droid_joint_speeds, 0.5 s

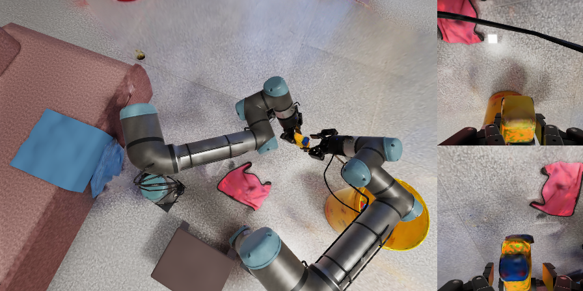R joints 75 -88 89 -81 -56 -108, 525 -156 476, 0 58 -81, -100 0 1, 64. L joints 51 -77 88 -125 -117 45, 524 -101 462, 0 -58 -82, 100 0 0, 43. Camera 76 3 1386, 24 16 -96, 56 -83 0

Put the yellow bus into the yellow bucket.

[0.01, 0.00, 0.02, -0.03, 0.00, 0.01, 0.73, 0.00, 0.00, 0.00, 0.00, 0.00, 0.00, 0.96]
